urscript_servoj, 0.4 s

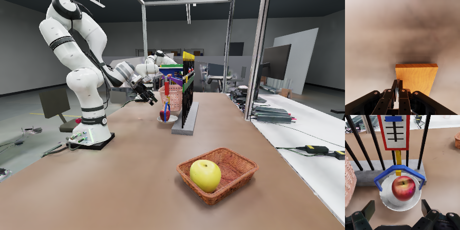R joints 9 -28 56 -167 -57 158 121, 276 -233 173, 71 -4 -70, -5 -100 0, 88. L joints -88 -66 106 -128 67 92 -24, 349 698 33, -47 0 -88, -1 -100 1, 6. Camera 556 -1301 454, -14 94 -32, 99 14 0
servoj([0.1487, -0.4955, 0.9769, -2.9079, -1.0035, 2.7630, 2.1151]) # right
rq_move(1) # right
servoj([-1.5287, -1.1478, 1.8490, -2.2355, 1.1669, 1.6080, -0.4174]) # left
rq_move(238) # left

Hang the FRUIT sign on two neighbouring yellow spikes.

rq_move(0) # right
servoj([-1.4796, -1.1161, 1.7000, -2.2251, 1.0638, 1.4868, -0.4003]) # left
rq_move(255) # left
